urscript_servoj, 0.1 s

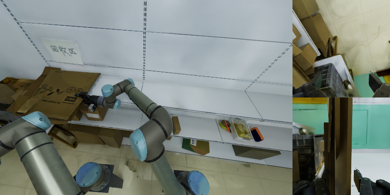R joints 133 -46 52 -6 50 -90, 443 524 544, 12 99 0, 1 0 100, 50. L joints 139 -127 113 -104 -83 -16, 97 667 632, 20 43 -88, -92 40 -2, 87. Camera -56 1 1184, 65 2 -76, 7 -100 3
servoj([2.3205, -0.8048, 0.9111, -0.0986, 0.8712, -1.5644]) # right
rq_move(111) # right
servoj([2.4201, -2.2144, 1.9641, -1.8108, -1.4511, -0.2716]) # left
rq_move(1) # left

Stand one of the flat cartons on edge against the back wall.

servoj([2.3252, -0.7953, 0.8965, -0.0930, 0.8756, -1.5641]) # right
